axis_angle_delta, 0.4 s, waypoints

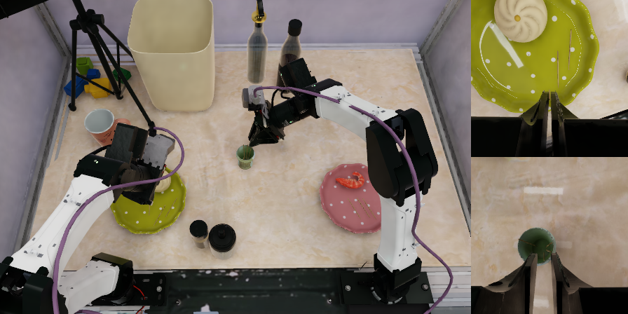R 355 -4 102, -12 84 -52, 99 8 -9, 13. L 202 242 102, 36 -18 -92, -44 -90 1, 0. Camera -159 30 953, 48 1 -88, -1 -100 -1

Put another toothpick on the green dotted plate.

right position: 0.0 0.0 0.0; rotation: -0.67 -0.53 -0.52 0.7
left position: 0.4 0.2 -0.3; rotation: 0.36 -0.26 0.90 1.3; gripper: 0.0
